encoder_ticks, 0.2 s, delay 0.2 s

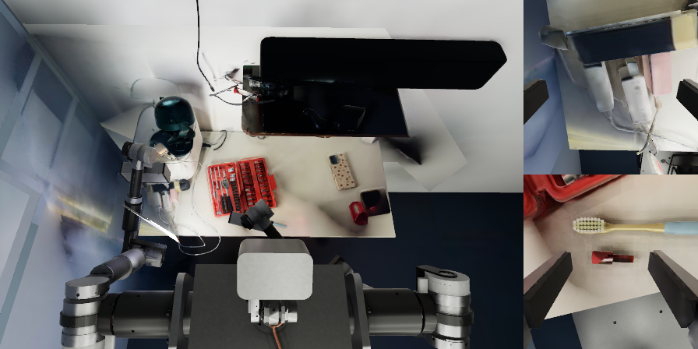R joints 116 -114 -130 -84 -16 109 54, 342 35 51, 29 -7 -96, -25 -97 -1, 49. L joints -111 -86 102 -112 -9 130 -16, 473 425 117, 2 1 -100, -1 -100 -1, 82. Camera -21 26 1234, 44 -2 -90, -1 -100 2
3369,745,568,1089,1870,3292,2659,49,784,1066,3211,778,1945,3531,1863,82

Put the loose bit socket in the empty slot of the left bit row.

3373,749,559,1102,1872,3284,2682,49,789,1067,3211,775,1945,3529,1865,82
